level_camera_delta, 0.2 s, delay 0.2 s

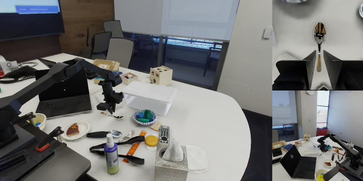R -143 576 842, 14 99 -8, -46 -1 -89, 19. Camera 616, 0 45 89, 100 0 0

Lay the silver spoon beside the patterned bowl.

R500510500500500500503
